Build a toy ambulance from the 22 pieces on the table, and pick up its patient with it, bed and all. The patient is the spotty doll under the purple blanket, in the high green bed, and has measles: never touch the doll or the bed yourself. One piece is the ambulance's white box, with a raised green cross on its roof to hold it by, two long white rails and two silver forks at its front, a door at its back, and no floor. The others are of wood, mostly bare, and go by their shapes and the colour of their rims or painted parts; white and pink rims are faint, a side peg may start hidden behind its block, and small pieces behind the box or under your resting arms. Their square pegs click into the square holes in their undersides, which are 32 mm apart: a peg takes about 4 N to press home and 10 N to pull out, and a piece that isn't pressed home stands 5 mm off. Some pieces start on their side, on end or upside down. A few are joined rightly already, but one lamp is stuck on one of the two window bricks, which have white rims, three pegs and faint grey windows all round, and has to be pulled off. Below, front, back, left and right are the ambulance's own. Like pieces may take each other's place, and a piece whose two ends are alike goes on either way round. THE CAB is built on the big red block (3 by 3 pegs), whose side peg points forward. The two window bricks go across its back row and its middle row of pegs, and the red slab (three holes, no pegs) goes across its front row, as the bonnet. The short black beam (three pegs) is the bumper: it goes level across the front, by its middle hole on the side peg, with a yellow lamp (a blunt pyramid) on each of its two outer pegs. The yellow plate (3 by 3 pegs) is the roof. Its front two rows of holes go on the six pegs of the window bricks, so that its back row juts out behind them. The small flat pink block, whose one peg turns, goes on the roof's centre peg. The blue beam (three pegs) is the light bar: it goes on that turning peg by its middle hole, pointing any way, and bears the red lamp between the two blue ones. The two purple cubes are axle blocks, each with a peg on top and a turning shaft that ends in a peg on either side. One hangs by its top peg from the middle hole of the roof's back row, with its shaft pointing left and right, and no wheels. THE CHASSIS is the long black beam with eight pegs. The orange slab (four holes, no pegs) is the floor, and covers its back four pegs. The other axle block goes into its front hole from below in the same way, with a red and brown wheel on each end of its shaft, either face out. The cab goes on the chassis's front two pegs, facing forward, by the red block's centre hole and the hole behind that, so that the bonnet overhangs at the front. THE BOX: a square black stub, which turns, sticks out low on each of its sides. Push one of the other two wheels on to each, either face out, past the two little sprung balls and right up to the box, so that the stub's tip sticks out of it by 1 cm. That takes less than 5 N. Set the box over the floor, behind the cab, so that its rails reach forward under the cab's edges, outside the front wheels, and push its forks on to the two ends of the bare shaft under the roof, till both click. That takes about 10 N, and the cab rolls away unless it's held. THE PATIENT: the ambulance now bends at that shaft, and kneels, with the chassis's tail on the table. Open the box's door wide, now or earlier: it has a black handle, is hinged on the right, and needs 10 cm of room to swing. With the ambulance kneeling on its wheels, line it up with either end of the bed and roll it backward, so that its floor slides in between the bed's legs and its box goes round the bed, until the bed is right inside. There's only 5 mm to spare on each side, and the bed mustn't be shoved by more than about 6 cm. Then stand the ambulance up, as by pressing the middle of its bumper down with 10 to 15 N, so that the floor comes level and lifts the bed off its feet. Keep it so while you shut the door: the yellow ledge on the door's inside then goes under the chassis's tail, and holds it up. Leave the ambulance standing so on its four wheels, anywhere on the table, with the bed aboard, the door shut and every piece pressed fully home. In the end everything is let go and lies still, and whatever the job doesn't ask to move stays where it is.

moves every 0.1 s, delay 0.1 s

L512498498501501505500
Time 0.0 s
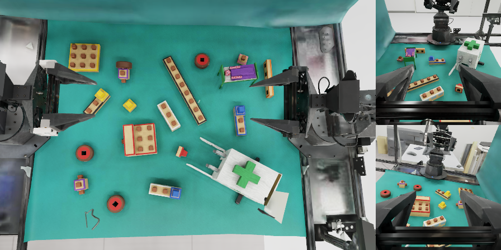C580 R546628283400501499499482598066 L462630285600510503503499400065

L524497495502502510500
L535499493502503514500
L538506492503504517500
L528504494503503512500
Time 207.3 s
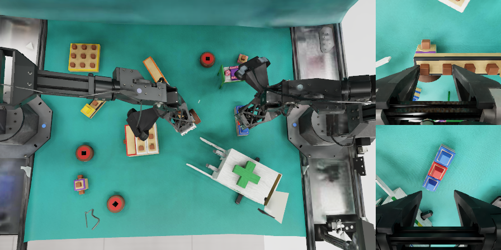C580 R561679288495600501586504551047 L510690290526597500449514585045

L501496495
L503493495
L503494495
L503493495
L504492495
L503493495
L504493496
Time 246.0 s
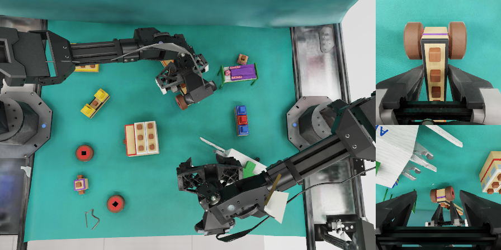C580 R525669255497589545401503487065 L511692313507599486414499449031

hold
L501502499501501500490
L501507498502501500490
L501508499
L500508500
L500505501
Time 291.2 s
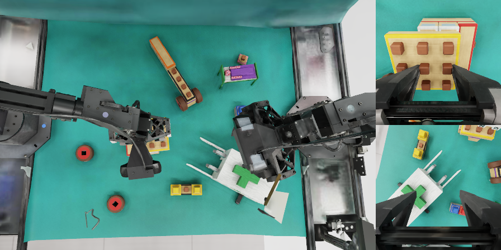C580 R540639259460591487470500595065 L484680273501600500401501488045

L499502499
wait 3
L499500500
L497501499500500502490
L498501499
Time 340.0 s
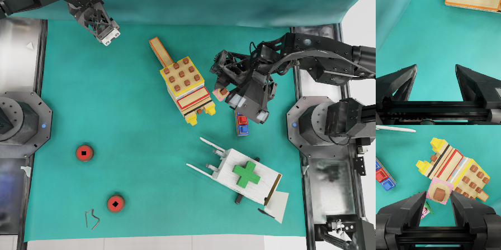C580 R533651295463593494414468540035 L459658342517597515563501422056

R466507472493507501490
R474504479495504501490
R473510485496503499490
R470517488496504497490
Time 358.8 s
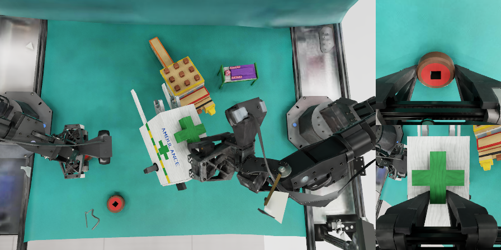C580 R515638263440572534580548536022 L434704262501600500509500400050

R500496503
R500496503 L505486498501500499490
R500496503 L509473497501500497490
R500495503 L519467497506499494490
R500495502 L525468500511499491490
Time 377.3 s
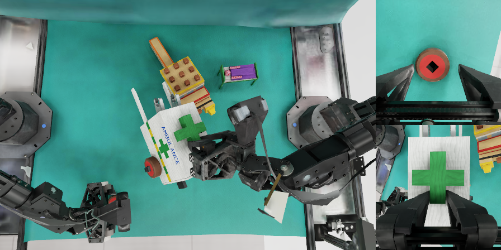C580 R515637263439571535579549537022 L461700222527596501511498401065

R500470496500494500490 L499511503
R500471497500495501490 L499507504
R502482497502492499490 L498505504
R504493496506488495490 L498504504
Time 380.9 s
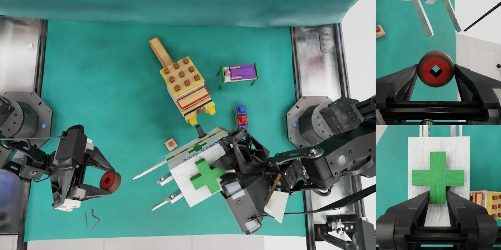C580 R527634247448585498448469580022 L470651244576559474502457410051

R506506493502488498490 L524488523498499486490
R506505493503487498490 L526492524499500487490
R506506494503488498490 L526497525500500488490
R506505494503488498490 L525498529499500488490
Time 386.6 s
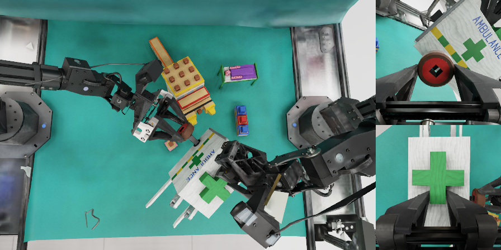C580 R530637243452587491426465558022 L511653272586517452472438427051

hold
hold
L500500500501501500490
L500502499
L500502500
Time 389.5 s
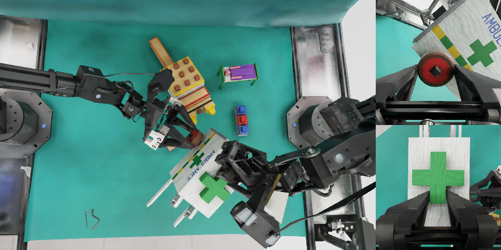C580 R530637243452587491426466558022 L517656267586518453472438427051

L504501494
L503501493
L503502494
L503502493
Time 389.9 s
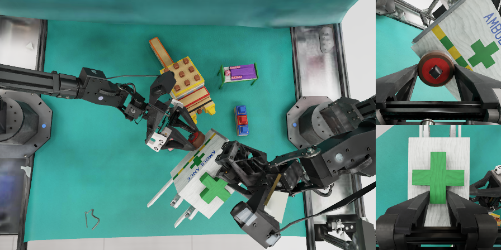C580 R530637243452587490426466558022 L519657267586518453472438427051

L504502493
R498500501 L500500500500500500490
R498500502 L500500500
R498499503
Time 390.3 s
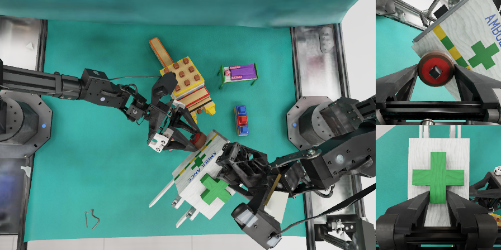C580 R531637242453588490426466558022 L519657266586517453472438427051

R498500502
R498499502 L500499499500500500516
R498499502 L500499499500500500516
R498499502 L500499499500500500513
R501501498
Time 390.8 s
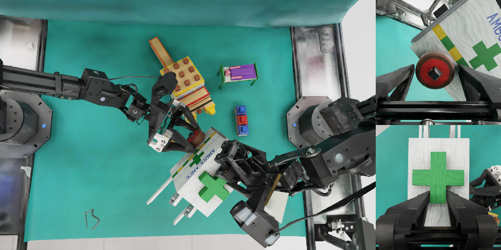C580 R530637244451587491427465558022 L520657267587517453473438427064

R501501498 L499499498
R501501498 L499498498
R501501498 L499498498
R501500497
R501500498
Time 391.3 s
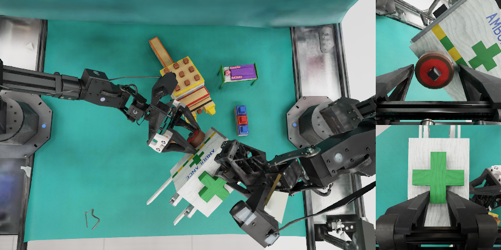C580 R530637244452587491427465558022 L519657266586517453473438427065

R501500498 L493497503
R501499498 L487496506
L480496510
L476497516
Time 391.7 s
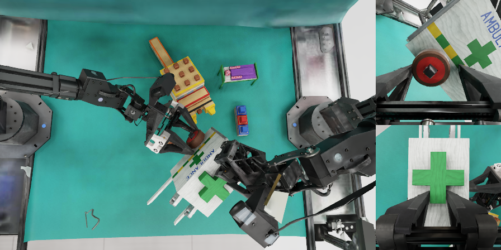C580 R530637244452587491426465558022 L517657266586517452472438427065

L473494518
L471495519
L472498523502497501500
L475499527503494502500
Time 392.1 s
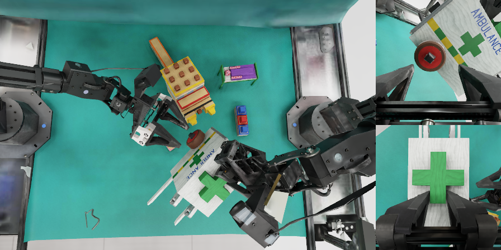C580 R530637244452587491426465558022 L508654271586517452471438427065

L484500534506489503500
L493502538508485504500
L499500543510482504488
L502498546511480504488
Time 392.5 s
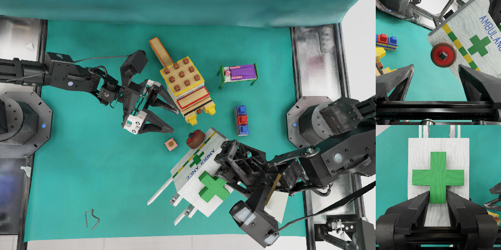C580 R530637244452587491427465558022 L505653280591521464481443420063

L501499534508486503493
L498500535507485504500
L496501540508483506500
L497501547509481508500
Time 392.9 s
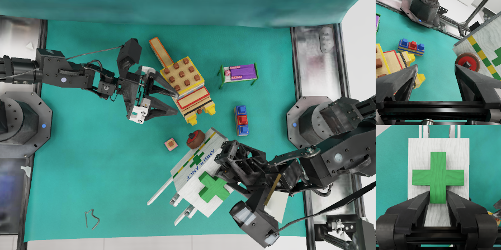C580 R530637243452587491427465558022 L506652293595529486501453412054

L499501550509480509500
L503505551508480511500
L506508549507481513500
L505508537504487510500
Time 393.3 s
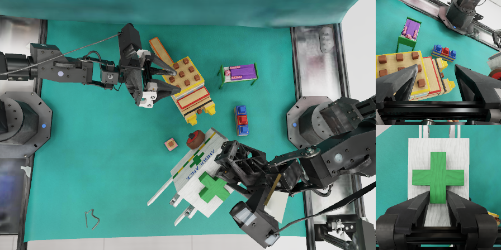C580 R530637243452587491426465558022 L506652306592539507523462410054

L504509535503487512500
L504510540504485514500
L502510541504485517500
L499511539502485519500
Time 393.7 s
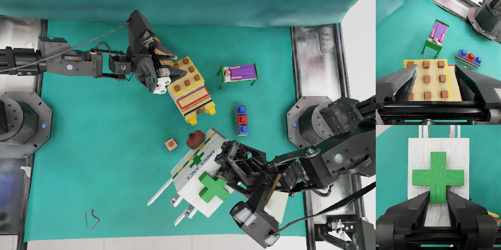C580 R530637243452587491426465558022 L509654319581552527544474414054

L496513532497486520500
L494512528496487520500
L491511521495489521500
L489511516493491521500
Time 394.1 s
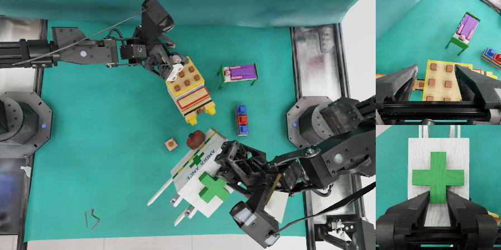C580 R530637243452587491426465558022 L507657327563570535561484423054

L488509508492494521500
L487508504491496521500
L487505498489498521500
L487505494488500520500
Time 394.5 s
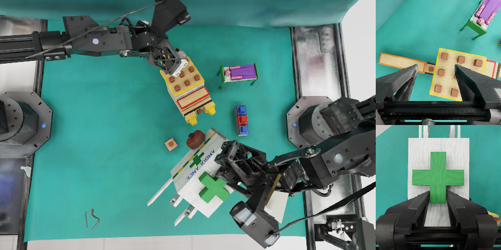C580 R530637243452587491426465558022 L504660327542586529567492427054

L491501491487502519500
L494498490486504518500
L504493489485507515500
L512490490484509513500
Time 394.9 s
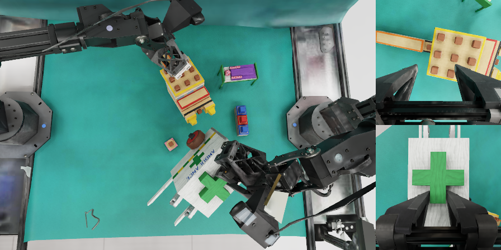C580 R530637243452587491426465558022 L503659321524597511564493423054

L516489491485510511500
L516490492485511509500
L510494496490507506500
L505502498493505504500
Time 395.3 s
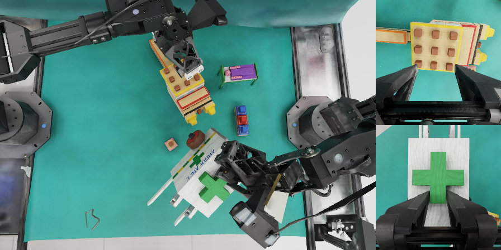C580 R530637243452587491426465558022 L509656316514599494555487418054

L503507499495505503500
L503510498496505503500
L503509499496504502500
L501504501498502501500
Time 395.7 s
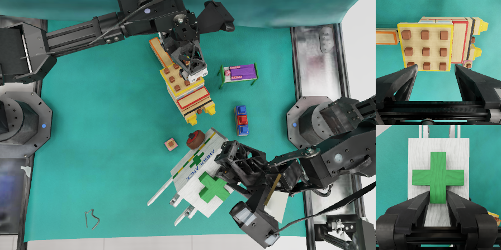C580 R530637243452587491426465558022 L511658314510599487550484415054

L499505503
L498505503500500501500
L496508504
L496508503
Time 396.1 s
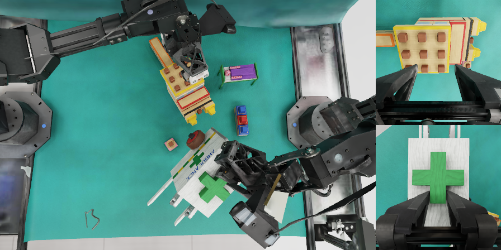C580 R530637243452587491426465558022 L512659313510598485549482415054

L496506504
L497502504
L497501504
L497501504
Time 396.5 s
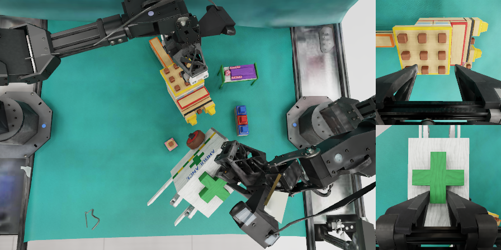C580 R530637243452587491426465558022 L511660313509598485549483415054

L499499504
L499500504
L498500504
L499500504
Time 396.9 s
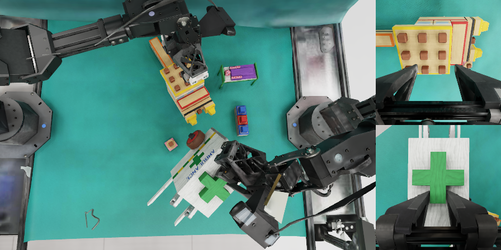C580 R530637243452587491426465558022 L511660313508599485549483415054

L499500503
L499499502
L499500502
L499501502
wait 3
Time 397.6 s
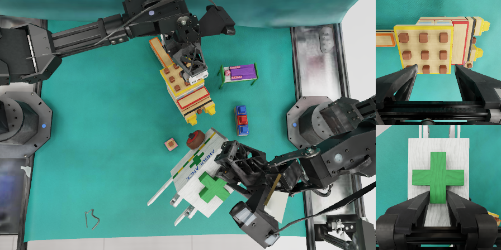C580 R530637243452587491426465558022 L511660314508599485549483415054

hold
L498500502500499498500
L497500504500499497500
L497508502500499498500
L499512498500499500500
L500514495
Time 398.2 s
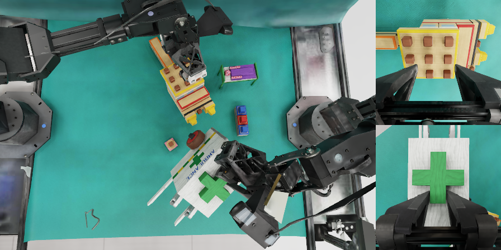C580 R530637243452587491426465558022 L511664315509598485550483415054

L501514493
L500515494
L501514493
L501513493
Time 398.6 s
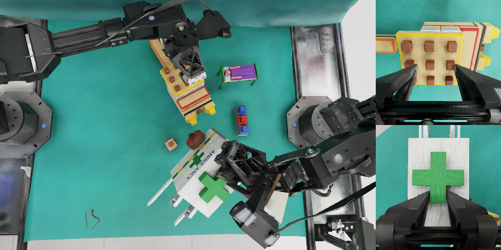C580 R530637243452587491426465558022 L511668315510598486551482416054

L500511493
L500509492
L500509493
L499509492
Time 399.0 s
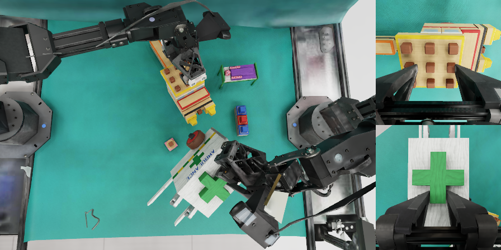C580 R530637243452587491426465558022 L512669315511598485551482416054

L498509494
L498508495
L498508495
L498508495
L498508495
L498508495499501502460
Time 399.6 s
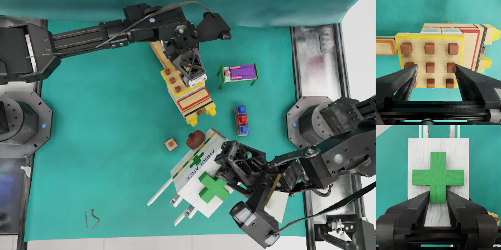C580 R530637243452587491426465558022 L512669314511598485551482416054

L498508495500501502460
L496508498500501503460
L497508497500501502478
L498506497499501502495
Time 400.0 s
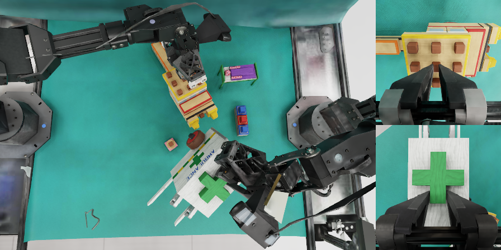C580 R530637243452587491426465558022 L512669314511598486550482415000

L499505497
L499506497
L499506496
L500483499501501498500
L500460500502502495500
L486462497501507498500
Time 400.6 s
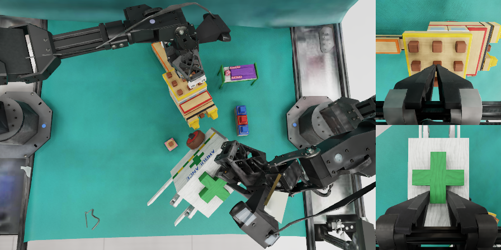C580 R530637243452587491426465558022 L511668314509598485550483415000

L473467495501511499500
L471478495501510501500
L467487495501510502500
L462489495501512502500
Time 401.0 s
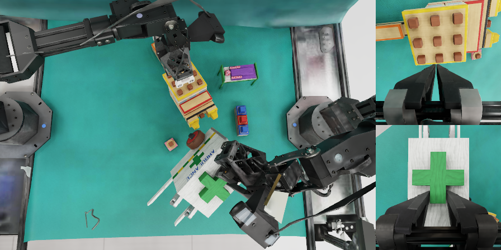C580 R530637243452587491426465558022 L502662312505599485538484409000

L462488495501512501500
L462489495501513501500
L460491494500515501500
L466493495500513501500
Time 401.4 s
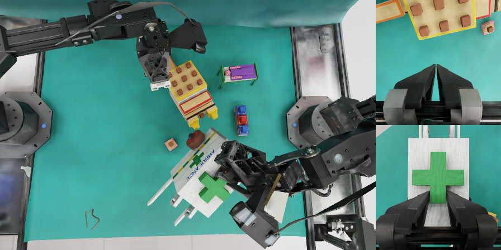C580 R530637243452587491426465558022 L488661310498599485521486403000

L469493496500514500500
L470494497501517499500
L472495498501520498500
L476495499501520498500
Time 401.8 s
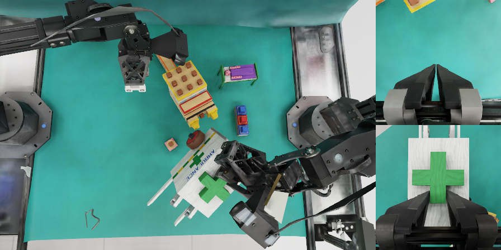C580 R530637243452587491426465558022 L477660309494599487500486401000

L478495499500520498500
L478495499500520498500
L477496498500520498500
L478497498500520498500
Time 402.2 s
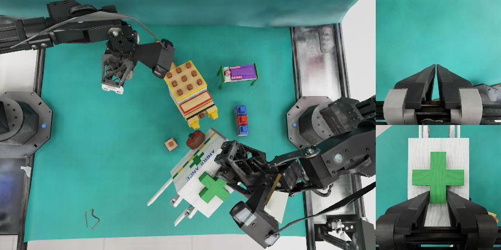C580 R530637243452587491426465558022 L471660308492599488477487404000

L478498498500520499500
L478499498500520499500
L477499499500520499500
L477500499500520499500
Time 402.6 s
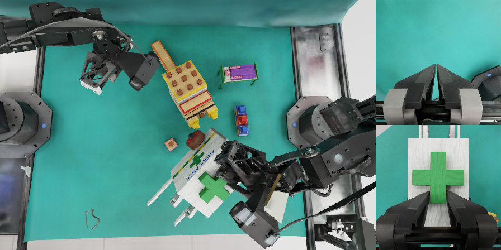C580 R530637243452587491426465558022 L462659308490599491449487415000

L477501498499520500500
L478501498499520500500
L478502498499520501500
L477502498499520501500
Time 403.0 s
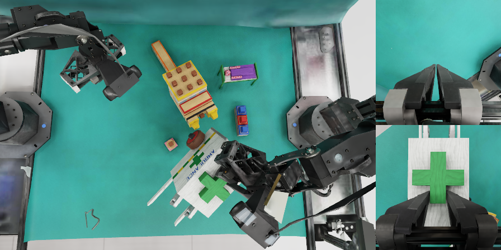C580 R530637243452587491426465558022 L454660307488599493428487432000

L482503499498520500500
L485503500498520501500
L498502506499520500500
L508501509499520499500
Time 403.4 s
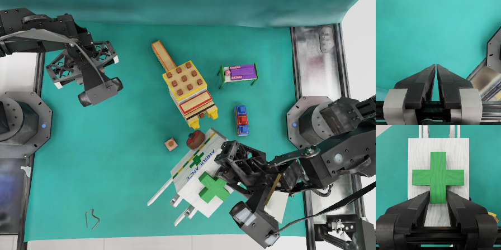C580 R530637243452587491426465558022 L449660307487599495414486451000

L513502511499520499500
L516503513499520500500
L512508510499515501500
L507512506498510501500
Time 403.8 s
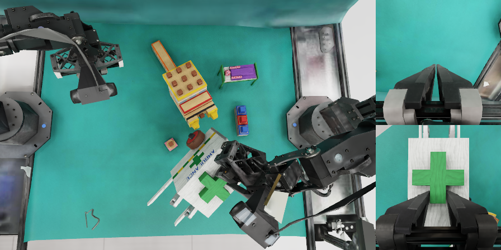C580 R530637243452587491426465558022 L452662311485599498404485477000

L504513504498506501500
L501512503499505502500
L500513501499504503500
L499512500498504502500
